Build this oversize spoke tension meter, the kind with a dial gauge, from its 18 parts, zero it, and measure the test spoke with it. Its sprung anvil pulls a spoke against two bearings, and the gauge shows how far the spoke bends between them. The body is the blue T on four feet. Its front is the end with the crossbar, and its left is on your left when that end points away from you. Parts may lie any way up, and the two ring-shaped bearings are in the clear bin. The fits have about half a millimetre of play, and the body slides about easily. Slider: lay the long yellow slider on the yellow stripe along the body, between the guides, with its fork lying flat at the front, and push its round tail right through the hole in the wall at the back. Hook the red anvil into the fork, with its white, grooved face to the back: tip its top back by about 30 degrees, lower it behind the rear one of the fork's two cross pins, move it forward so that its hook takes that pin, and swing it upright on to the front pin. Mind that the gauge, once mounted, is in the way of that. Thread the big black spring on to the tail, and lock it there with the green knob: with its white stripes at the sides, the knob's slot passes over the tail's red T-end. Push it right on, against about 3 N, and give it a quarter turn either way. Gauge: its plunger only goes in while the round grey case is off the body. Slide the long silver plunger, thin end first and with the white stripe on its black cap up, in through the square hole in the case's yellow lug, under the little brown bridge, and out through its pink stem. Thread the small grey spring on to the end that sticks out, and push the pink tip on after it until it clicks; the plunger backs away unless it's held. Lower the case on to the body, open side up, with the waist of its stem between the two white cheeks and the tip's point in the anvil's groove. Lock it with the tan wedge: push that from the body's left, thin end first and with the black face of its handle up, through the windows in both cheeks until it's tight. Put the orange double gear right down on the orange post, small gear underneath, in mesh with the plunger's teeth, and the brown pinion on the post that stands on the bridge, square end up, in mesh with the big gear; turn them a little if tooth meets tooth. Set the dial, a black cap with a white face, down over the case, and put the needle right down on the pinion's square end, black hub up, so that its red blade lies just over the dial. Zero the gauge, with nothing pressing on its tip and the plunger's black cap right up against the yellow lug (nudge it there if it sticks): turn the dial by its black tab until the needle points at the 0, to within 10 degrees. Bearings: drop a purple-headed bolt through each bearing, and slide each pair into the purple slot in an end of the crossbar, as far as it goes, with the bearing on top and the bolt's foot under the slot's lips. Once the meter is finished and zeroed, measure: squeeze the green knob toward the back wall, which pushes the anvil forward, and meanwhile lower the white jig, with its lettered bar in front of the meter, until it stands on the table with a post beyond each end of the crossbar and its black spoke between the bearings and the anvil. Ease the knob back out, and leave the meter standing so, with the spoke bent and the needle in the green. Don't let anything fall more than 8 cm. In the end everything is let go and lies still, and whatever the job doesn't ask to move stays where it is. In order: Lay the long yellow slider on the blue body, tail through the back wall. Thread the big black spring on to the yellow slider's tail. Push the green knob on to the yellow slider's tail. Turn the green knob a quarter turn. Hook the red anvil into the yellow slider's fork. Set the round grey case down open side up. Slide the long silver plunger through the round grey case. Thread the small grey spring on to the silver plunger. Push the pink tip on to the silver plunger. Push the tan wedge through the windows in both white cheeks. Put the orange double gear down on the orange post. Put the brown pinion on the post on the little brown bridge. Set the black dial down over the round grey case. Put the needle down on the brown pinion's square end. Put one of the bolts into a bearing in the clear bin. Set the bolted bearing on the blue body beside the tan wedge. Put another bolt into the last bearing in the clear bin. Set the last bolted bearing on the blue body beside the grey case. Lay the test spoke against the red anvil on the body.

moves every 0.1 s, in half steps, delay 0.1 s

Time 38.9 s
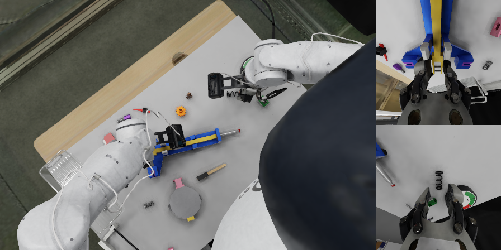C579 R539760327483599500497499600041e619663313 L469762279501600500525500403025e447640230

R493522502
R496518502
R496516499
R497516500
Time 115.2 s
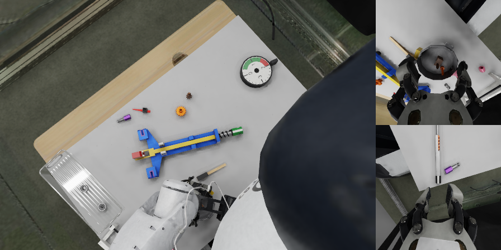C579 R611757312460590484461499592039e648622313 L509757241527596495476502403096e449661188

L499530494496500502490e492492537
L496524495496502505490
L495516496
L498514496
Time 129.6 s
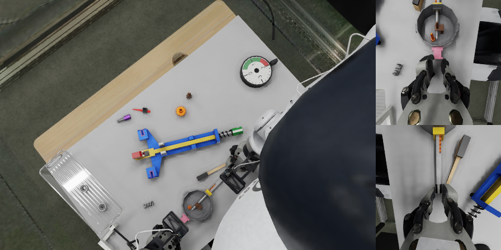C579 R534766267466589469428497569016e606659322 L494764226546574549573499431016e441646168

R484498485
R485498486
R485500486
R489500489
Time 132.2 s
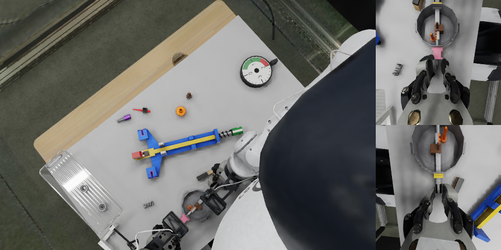C579 R521765254466589470428496569016e594667316 L494764226546574549573499431016e441646168

R492502491
R490502490498500499500
R490502490
R495502494
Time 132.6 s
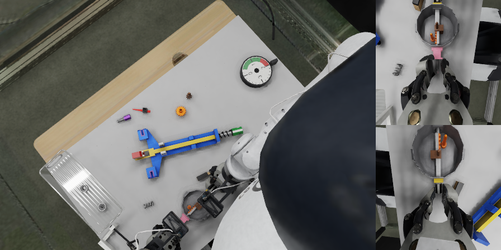C579 R518765252466589469428496569016e592668315 L494764226546574549573499431016e441646168

hold
hold
hold
hold
R500500500500500500490
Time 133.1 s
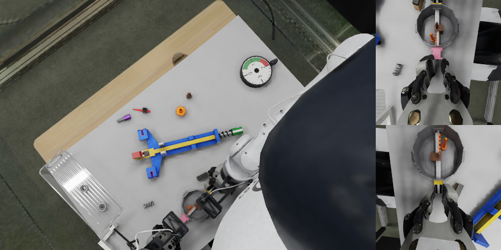C579 R518766252466589469428497569016e592668315 L494764226546574549573499431016e441646168

hold
hold
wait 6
L496478495
L490456490
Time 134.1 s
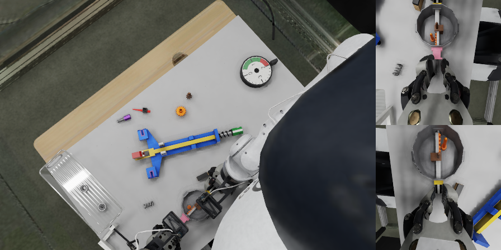C579 R518766252466589469428497569015e592668315 L494763225547574549573499431016e441645167

L476460499498508506507
L467474510494514511507
L455486529492520514511
L448494535491524515507
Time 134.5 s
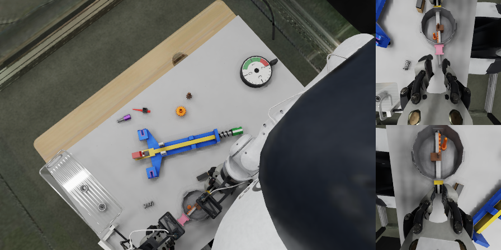C579 R518766252466589469428497569015e592668315 L489757225547578542567499426023e438639166

L443496545493526520500
L441500541493526520500
L448500538492522517500
L452500533493518515500
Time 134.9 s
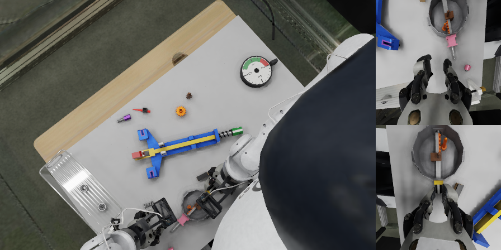C579 R518766252466589469428497569015e592668315 L480757231544586527552500415028e435637172

L462500526495516514500
L475500516497510508500
L482500514498508506500
L479500511498508506500
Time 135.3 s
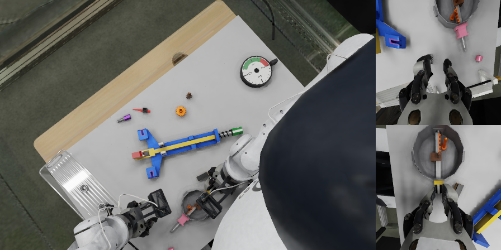C579 R518766252466589469428497569015e592668315 L474757235540590519544500410028e434637177

L480500513498508506500
L481500511498506506500
L484500511498506506500
L483502509496506505500
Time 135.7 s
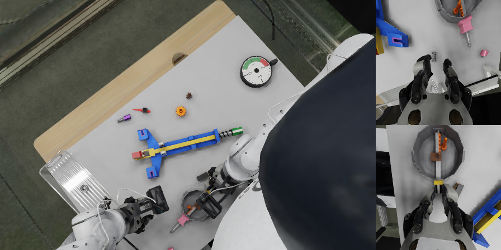C579 R518766252466589469428497569015e592668315 L471757237537591515538500408028e434638180

L483502509496506505500
L484500508498504506500e502504501
L491500505e502504497
hold
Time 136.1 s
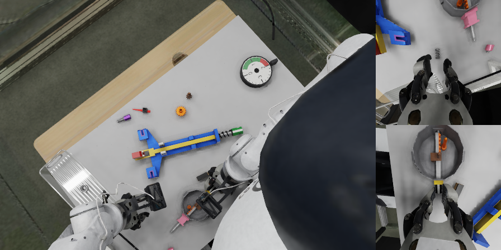C579 R518766252466589469428497569015e592668315 L468757239535593513536500407028e434638181

L500502497
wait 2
L504516501
L509528502
L510528503
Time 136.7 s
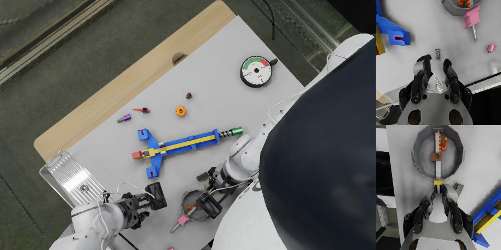C579 R518766252466589469428497569015e592668315 L469759239535593513536499407028e434639182

L509522502
L509518502
L507516500
L506516499
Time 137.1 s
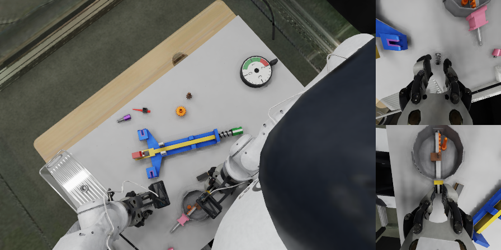C579 R518766252466589469428497569015e592668315 L470763240535593513536499407028e435643184

L506514499
L508514499
L506512499
L503508500
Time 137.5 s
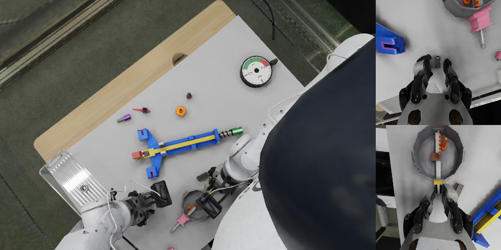C579 R518766252466589469428497569015e592668315 L471766240535593513536499407028e436644185

hold
hold
hold
L501500498501500498472
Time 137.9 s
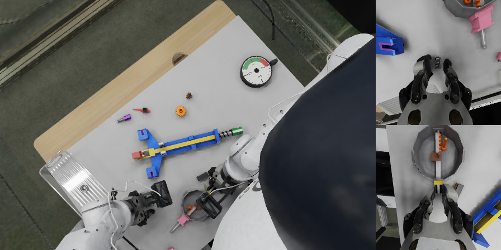C579 R518766252466589469428497569015e592668315 L471767240535593513536499407028e436645186

L501500498501500498472
L498500499500500500485
L498500499500500500488
L498500499500500500488
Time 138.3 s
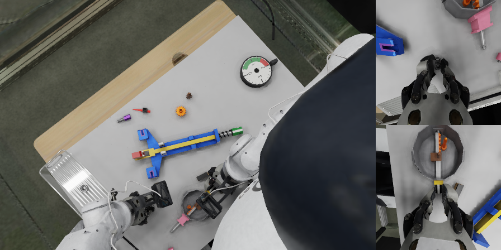C579 R518766252466589469428497569015e592668315 L472766240536592513535499406013e436644185

L498500499500500500488
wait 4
L498476499
L498452499
L509456492502492501490
L517472481503484500490
L531496456500478497490
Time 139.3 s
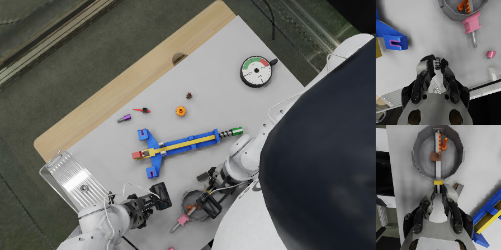C579 R518766252466589469428497569015e592668315 L472759237534593516541500409013e435641180

L537512442498472499490
L530510458498480499490
L528510456500482497490
L526510459501478498490
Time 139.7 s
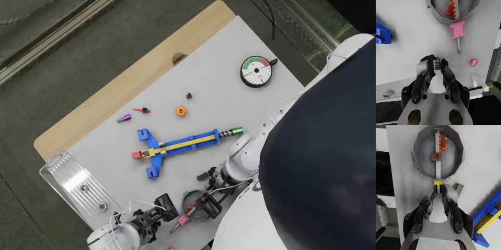C579 R518766252466589469428497569015e592668315 L477761229531593522556501417013e436640172

L529512452497480498490
L521506473498490499490
L516504479500492497490
L516506479501490498490
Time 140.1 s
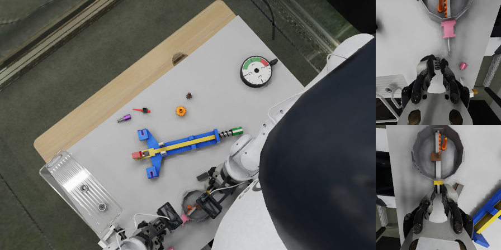C579 R518766252466589469428497569015e592668315 L480763223529593524564500423013e438640168

L517506478498490499490
L517504481498492499490
L511502486500492500490
L511502486498494499490
